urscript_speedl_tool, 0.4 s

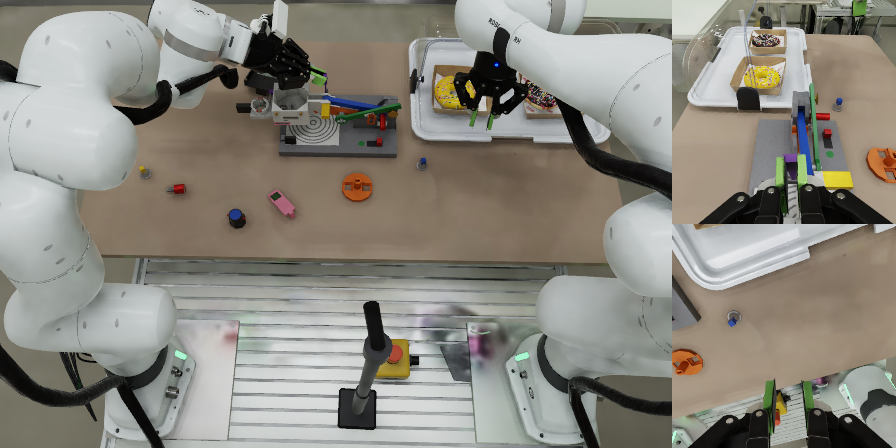R 279 852 609, 0 96 -27, 95 -8 -31, 27. L -39 897 754, 88 47 -6, -1 -11 -99, 13. Camera 1051, 0 91 42, 100 0 0

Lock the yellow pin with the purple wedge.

speedl(in_tool([0.000, 0.000, 0.000, 0.00, 0.00, 0.00]), a=5) # right
rq_move(174) # right
speedl(in_tool([-0.019, -0.003, 0.013, 0.00, 0.00, 0.00]), a=5) # left
rq_move(255) # left
